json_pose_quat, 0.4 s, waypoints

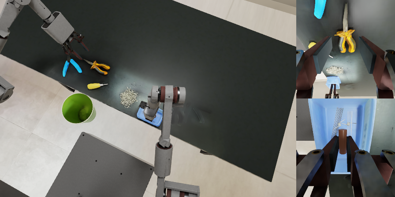R 456 -141 34, 0 1 -100, 100 -1 0, 12. L 569 263 97, -4 -37 -93, 100 -9 -1, 42. Camera 310 -190 831, 25 12 -96, 42 -91 0
{"right": {"position": [0.456, -0.141, 0.034], "rotation": [0.002, -0.709, -0.705, -0.003], "gripper": 0.012}, "left": {"position": [0.569, 0.263, 0.097], "rotation": [0.125, 0.724, 0.663, -0.142], "gripper": 0.042}}

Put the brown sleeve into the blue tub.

{"right": {"position": [0.455, -0.141, 0.032], "gripper": 0.022}, "left": {"gripper": 0.044}}
